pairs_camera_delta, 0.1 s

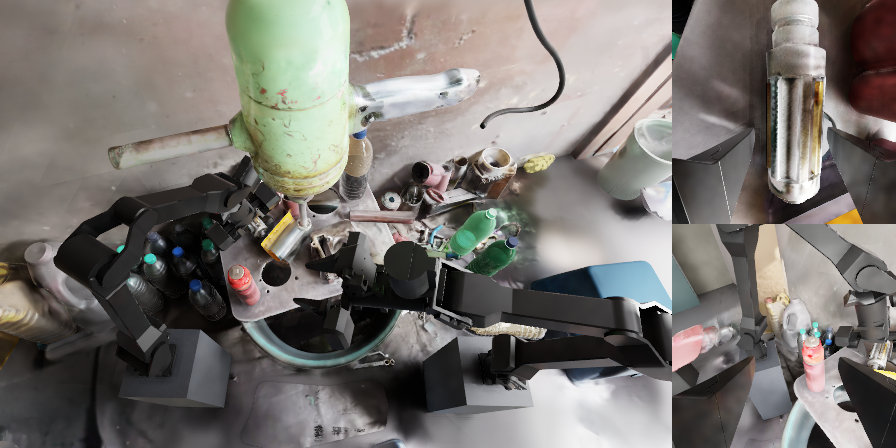R -48 98 601, -95 -2 33, 23 -74 63, 63. L -215 -4 930, 2 21 98, 73 -67 14, 57. Camera 835, 2 -50 -87

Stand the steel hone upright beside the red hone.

R: grip=+1 | L: position x=+0 y=+0 z=+1 rotation rx=+0.1 ry=+0.0 rz=+0.0 grip=-2
